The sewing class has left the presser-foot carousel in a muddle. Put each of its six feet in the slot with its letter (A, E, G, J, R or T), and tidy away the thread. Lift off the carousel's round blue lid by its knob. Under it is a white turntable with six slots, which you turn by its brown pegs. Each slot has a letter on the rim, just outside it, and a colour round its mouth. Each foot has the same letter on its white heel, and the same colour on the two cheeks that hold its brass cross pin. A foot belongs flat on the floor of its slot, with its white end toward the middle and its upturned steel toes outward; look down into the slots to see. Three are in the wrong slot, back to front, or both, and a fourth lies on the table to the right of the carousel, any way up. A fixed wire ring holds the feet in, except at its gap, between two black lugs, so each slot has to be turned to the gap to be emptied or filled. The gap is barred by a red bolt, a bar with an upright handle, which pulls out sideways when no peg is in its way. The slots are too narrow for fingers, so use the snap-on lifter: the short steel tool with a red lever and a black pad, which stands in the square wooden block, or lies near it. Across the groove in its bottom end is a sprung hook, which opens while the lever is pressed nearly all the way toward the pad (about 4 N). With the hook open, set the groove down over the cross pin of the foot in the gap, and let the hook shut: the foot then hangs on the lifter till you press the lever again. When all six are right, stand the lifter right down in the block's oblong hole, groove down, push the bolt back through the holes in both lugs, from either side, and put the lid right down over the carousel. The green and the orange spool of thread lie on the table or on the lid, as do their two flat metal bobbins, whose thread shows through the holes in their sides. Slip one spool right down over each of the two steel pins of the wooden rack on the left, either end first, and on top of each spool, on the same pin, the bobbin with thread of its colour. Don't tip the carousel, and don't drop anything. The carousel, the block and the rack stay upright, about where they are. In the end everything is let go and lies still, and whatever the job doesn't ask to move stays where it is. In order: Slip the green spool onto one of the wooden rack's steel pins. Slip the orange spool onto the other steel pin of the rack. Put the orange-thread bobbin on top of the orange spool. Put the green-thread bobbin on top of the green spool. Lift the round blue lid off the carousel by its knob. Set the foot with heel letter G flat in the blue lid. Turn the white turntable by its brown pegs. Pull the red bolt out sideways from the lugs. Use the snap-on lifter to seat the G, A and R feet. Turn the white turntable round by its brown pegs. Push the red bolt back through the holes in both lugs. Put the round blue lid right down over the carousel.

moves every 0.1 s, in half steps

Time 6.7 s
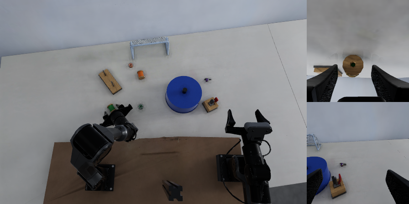C572 R587698305504522597600505495100 L449740323461572558418502442056

L504518502
L504514502
L504510500
L504506500
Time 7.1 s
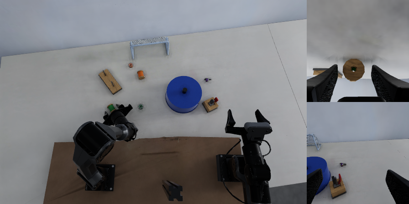C572 R587698305504522597600505495100 L449742323461572558418502442056

L504506498
L504506498
L504504498
L504504498
hold
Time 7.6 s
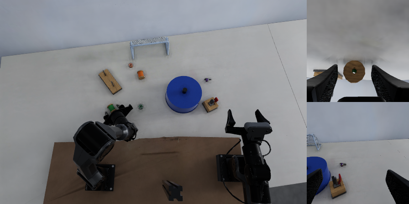C572 R587698305504522597600505495100 L450742323462572558418503442056

hold
hold
hold
L500500500502498500465
L500500500502498500465
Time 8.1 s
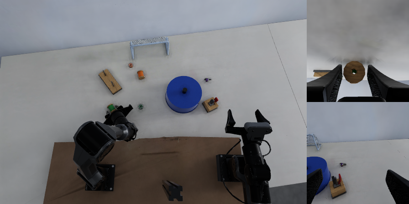C572 R587698305504522597600505495100 L450742323462573557418503442037

L498498500500498500479
L498498502500500500490
L498498502500500500490
L500498500500500500490
L500478500
L500456500
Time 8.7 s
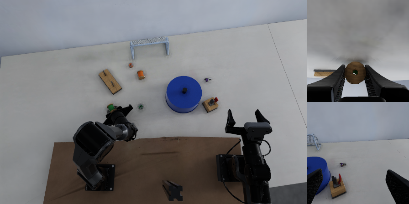C572 R587698305504522597600505495100 L450741323462573557418503443032

L501436508501490486490
L500424518500478474490
L502428524501472464490
L504438522500472460490
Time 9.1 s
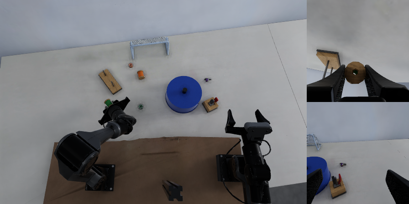C572 R587698305504522597600505495100 L448730326465577553427513433032

L506450521498472458490
L508454523500472458490
L510456525500472456490
L510458527502472456490
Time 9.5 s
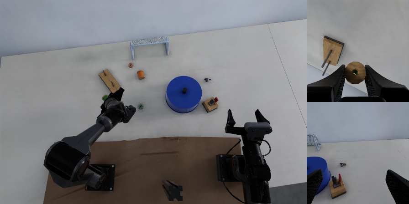C572 R587698305504522597600505495100 L447723330473584547445527421032

L510462527502472454490
L511464529502472456490
L511464529504472456490
L511464531504472454490
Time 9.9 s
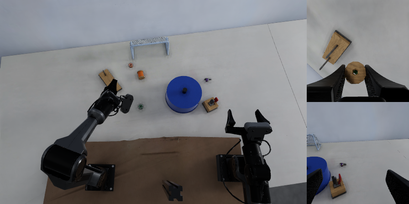C572 R587698305504522597600505495100 L445719333485590542467535412032

L511466531504472454490
L511466533506470454490
L511468533506470456490
L509472531504470456490
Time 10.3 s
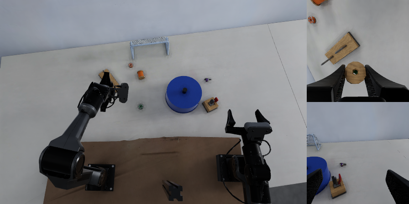C572 R587698305504522597600505495100 L444715337499591542493541409032

L507476531502470458490
L508478529502470458490
L508480529502470458490
L507480531502470456490
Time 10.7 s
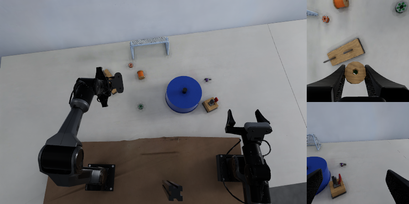C572 R587698305504522597600505495100 L443713341512590542518540410032

L507480531502470456490
L507480533502470456490
L507482533502470458490
L507484533502470458490
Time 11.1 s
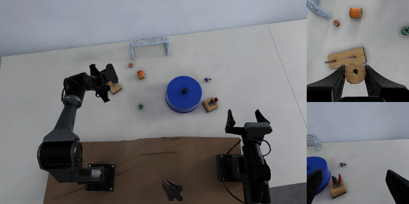C572 R587698305504522597600505495100 L443713344525586545543532415032

L507488533502468458490
L507492533502468458490
L505496535504468456490
L503498536504468458490
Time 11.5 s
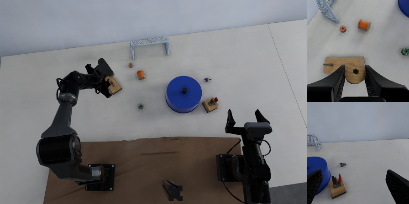C572 R587698305504522597600505495100 L443714347535579550563519425032

L501504536504468458490
L501510532504468460490
L500508524502476472490
L498508520504484482490
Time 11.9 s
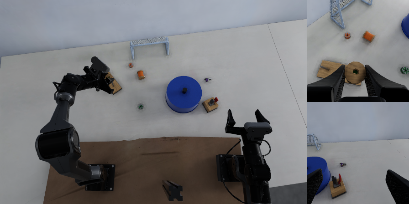C572 R587698305504522597600505495100 L443717351542572555576505435032

L497508516503488488490
L497512514503490490490
L497512512503490492490
L497512510503492494490
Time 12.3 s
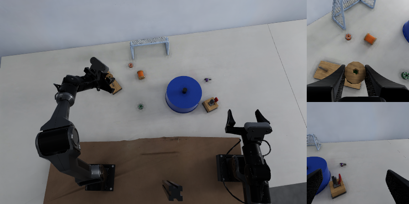C572 R587698305504522597600505495100 L444719351543570557579501439031

L495512508502494496490
L495510506
L495506506
L495500506
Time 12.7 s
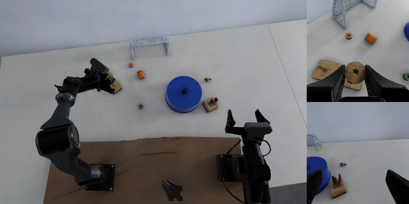C572 R587698305504522597600505495100 L443721352543569558580501439031

L495498506
L495498506
L495498506
L497498506
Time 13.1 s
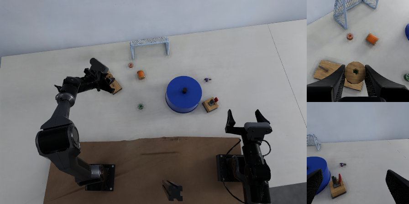C572 R587698305504522597600505495100 L443721352543569559580501440032

hold
hold
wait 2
L500506500
L500512500
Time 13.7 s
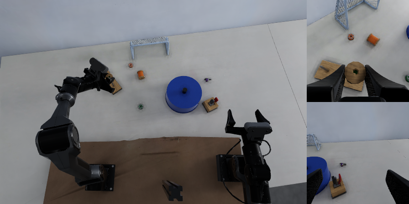C572 R587698305504522597600505495100 L443721353542568559581501441032

L500516498
L502518498502502500490
L502512498
L500506500
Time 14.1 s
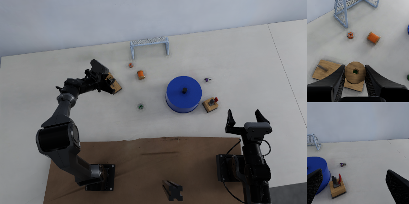C572 R587698305504522597600505495100 L443724352543568559580502440032

hold
hold
hold
L500504500
L500508500
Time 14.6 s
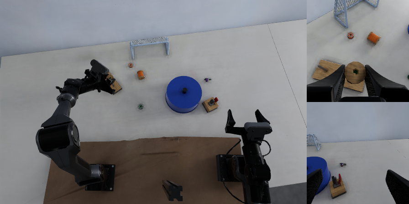C572 R587698305504522597600505495100 L443724353543568560580502440032

L500514500
L500518498
L500514498
L500514500
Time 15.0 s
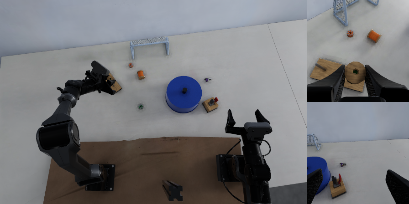C572 R587698305504522597600505495100 L443726352543568559580502440032

L500514500
L500512500
L500514500
L500516500
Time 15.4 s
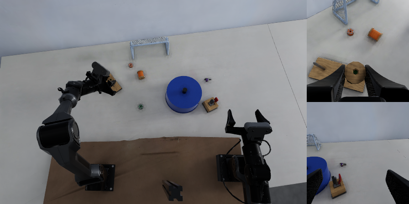C572 R587698305504522597600505495100 L443729352543568559580502440032

L500514500
L500514500
L500514500
L500512500
